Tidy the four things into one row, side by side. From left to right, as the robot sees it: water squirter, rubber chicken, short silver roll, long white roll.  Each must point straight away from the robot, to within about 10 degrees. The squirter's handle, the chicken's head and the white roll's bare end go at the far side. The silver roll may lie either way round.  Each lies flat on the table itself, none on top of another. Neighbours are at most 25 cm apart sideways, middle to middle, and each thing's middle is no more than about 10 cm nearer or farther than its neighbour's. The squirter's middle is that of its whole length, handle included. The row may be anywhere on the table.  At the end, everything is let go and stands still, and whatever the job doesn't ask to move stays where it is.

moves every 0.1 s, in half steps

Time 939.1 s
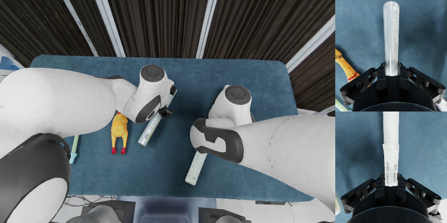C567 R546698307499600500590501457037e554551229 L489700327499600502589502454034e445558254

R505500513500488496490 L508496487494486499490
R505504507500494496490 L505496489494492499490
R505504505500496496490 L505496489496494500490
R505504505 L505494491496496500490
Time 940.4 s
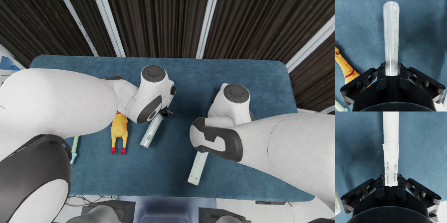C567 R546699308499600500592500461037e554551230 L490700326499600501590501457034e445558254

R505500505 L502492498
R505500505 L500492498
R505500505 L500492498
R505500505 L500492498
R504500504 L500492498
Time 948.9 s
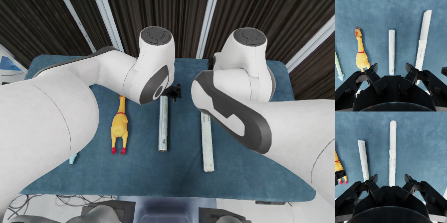C567 R543664324498600500600502498085e556549217 L494665328499600501600501499085e442550233

R507502505 L503492492
R508502503 L503496494
R508502503 L500498496
R507504505 L500500496
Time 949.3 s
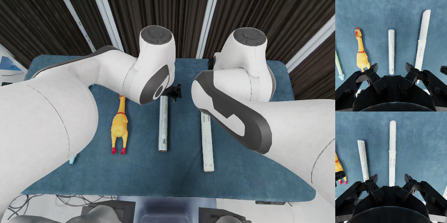C567 R543664324499600500600501498085e556549217 L494664327499600501600501498085e442550233

R505504505
R505504505 L500500496
R505504505 L500500496
R505504505 L500500496
R505504505
R504504504
R502504504
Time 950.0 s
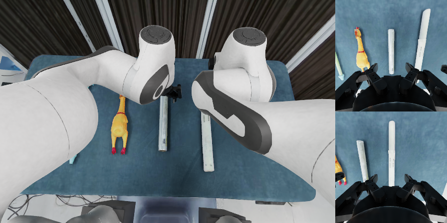C567 R544664324500600500600500497085e556549217 L494665327499600500600501498085e442550233

R502504504
R502504504
R500504502
hold
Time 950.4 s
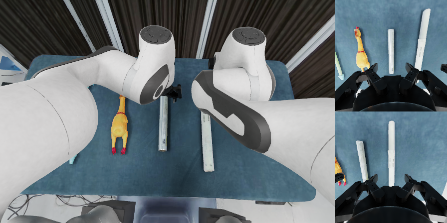C567 R544664324500600500600500497085e556549218 L494664327499600500600501497085e442550233

hold
hold
hold
hold
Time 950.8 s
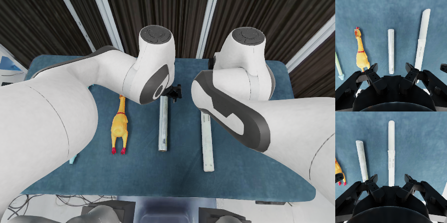C567 R544664324500600500600500497085e556549218 L494664327499600500600501498085e442550233

hold
hold
hold
hold
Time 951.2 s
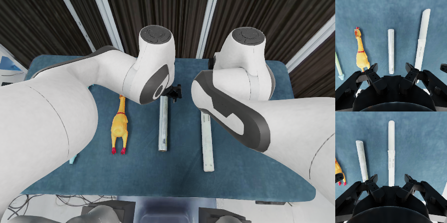C567 R544664324500600500600500497085e556549218 L494664327499600500600501498085e442550233

hold
hold
hold
hold
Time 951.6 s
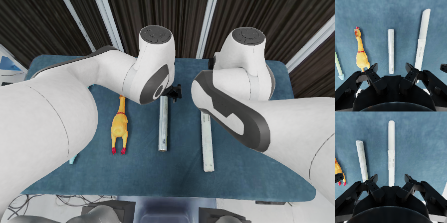C567 R544664324500600500600500497085e556549218 L494664327499600500600501498085e442550233

done
